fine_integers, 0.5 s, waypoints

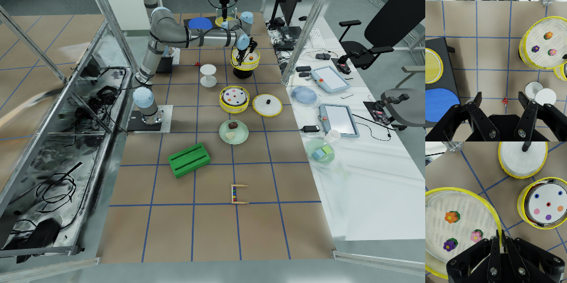R 637 4 183, 0 0 -100, -49 -87 0, 8. L 524 314 331, 3 2 -100, 4 -100 -2, 88. Camera 424 -1125 998, 0 49 -87, 100 -1 -1
63688,390,18269,-30348,8034,-30,828,52437,31368,33096,-31173,-545,-401,8780

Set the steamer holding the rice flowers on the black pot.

63691,590,17869,-30359,8068,18,0,52437,31368,33097,-31173,-545,-401,8780
